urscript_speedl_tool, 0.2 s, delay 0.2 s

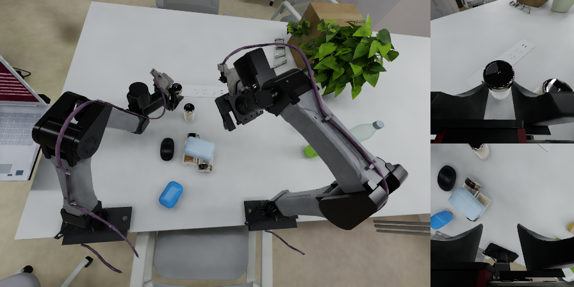R 132 496 283, -24 91 34, 84 1 55, 74. L -77 641 477, 67 14 73, 74 1 -68, 44. Camera 707, 13 92 37, 99 -14 0

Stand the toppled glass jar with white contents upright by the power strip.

speedl(in_tool([0.000, 0.000, 0.000, 0.00, 0.00, 0.00]), a=5) # right
rq_move(37) # right
speedl(in_tool([-0.018, 0.003, 0.000, 0.00, -0.02, 0.00]), a=5) # left
rq_move(182) # left
